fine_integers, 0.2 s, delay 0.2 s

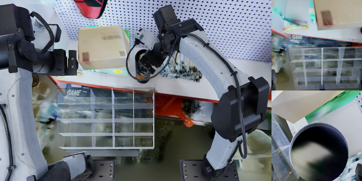R 390 -4 183, 23 41 -88, 85 -53 -3, 98. L 280 270 320, 48 -1 -88, -1 -100 1, 98. Camera -30 34 798, 42 1 -91, 0 -100 -2
38979,-404,18321,-24748,-13582,-5941,9820,27962,27045,32027,30312,-177,7763,9820

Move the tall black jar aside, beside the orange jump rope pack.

40796,1520,14545,-24839,-13372,-6490,9660,27962,27045,32029,30312,-177,7764,9820
